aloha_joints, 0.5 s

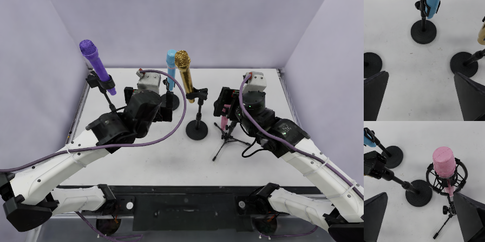R joints 38 60 63 -30 26 28, 292 -152 300, 90 15 -40, 6 -97 -24, 92. L joints -51 70 73 -36 -39 -23, 283 108 312, 90 -11 -42, -12 -99 0, 92. Camera -112 11 858, 52 0 -86, 0 -100 0
[-0.895, 1.224, 1.277, -0.635, -0.682, -0.396, 1.00, 0.658, 1.053, 1.103, -0.529, 0.446, 0.485, 1.00]

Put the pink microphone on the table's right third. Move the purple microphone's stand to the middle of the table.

[-0.871, 1.214, 0.717, 0.160, -1.151, -0.258, 1.00, 0.623, 1.042, 0.825, -0.202, 0.533, 0.161, 1.00]
